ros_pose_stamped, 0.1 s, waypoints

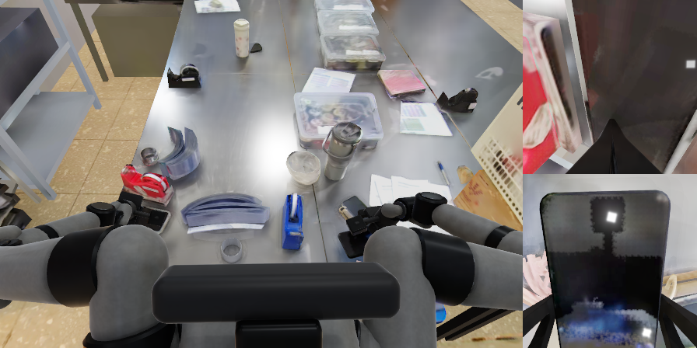R 355 -316 51, -5 17 -98, 97 25 0, 81. L 464 393 24, 52 6 -85, -84 23 -49, 0. Camera -82 19 851, 65 -2 -76, -1 -100 2
right_pose: {position: {x: 0.3550, y: -0.3164, z: 0.0506}, orientation: {x: -0.610, y: -0.787, z: -0.055, w: 0.071}}
right_gripper: {position: 0.0812}
left_pose: {position: {x: 0.4641, y: 0.3932, z: 0.0245}, orientation: {x: -0.604, y: 0.750, z: -0.144, w: 0.228}}
left_gripper: {position: 0.0000}

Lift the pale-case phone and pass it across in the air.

right_pose: {position: {x: 0.3609, y: -0.3295, z: 0.0485}, orientation: {x: -0.634, y: -0.768, z: -0.058, w: 0.065}}
right_gripper: {position: 0.0396}
left_pose: {position: {x: 0.4496, y: 0.3899, z: 0.0176}, orientation: {x: -0.609, y: 0.752, z: -0.136, w: 0.214}}
